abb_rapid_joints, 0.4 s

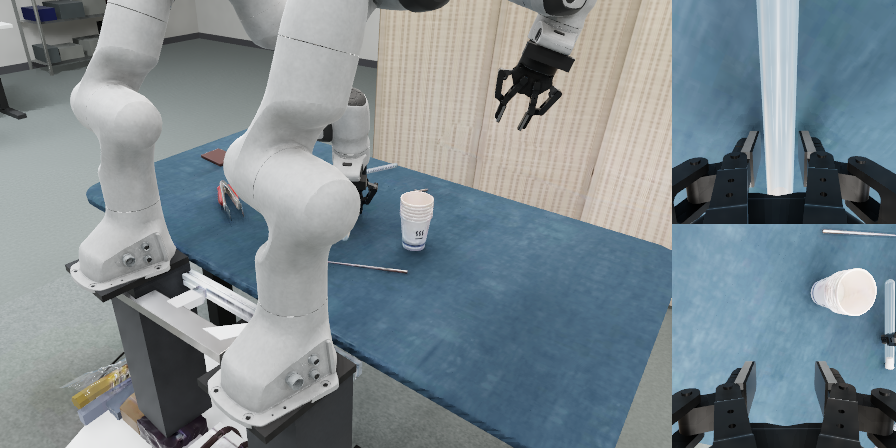R joints -11 18 1 -91 11 96 95, 594 -299 309, -18 24 -95, -44 85 30, 40. L joints -5 25 -19 -134 56 155 28, 473 37 25, 21 15 -97, -55 84 1, 27. Camera -465 -772 664, 64 59 -48, 68 -74 0
T_ROB_R: MoveAbsJ [-10.6,17.7,1.2,-91.2,11.5,95.7,95.4], vmax, fine, tool0;
T_ROB_R: g_MoveTo 40.3;
T_ROB_L: MoveAbsJ [-4.7,24.8,-18.9,-133.6,56.3,155.5,28.2], vmax, fine, tool0;
T_ROB_L: g_MoveTo 26.8;

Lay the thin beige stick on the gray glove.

T_ROB_R: MoveAbsJ [-10.6,17.4,1.2,-91.5,11.6,95.7,95.3], vmax, fine, tool0;
T_ROB_R: g_MoveTo 40.5;
T_ROB_L: MoveAbsJ [-2.0,19.0,-23.3,-135.8,48.8,152.9,33.6], vmax, fine, tool0;
T_ROB_L: g_MoveTo 39.8;
